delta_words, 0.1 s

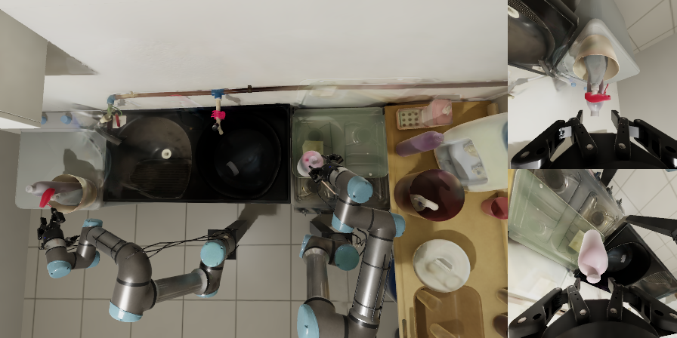R 163 1149 117, -31 87 38, -77 1 -64, 63. L -1069 1198 -109, -59 41 70, -75 4 -66, 63. Camera 1531, -9 99 8, 100 9 0

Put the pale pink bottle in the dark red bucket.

R left 5 down 21 away 7 tipaway 0 close 6 L right 0 tipaway 0 open 1
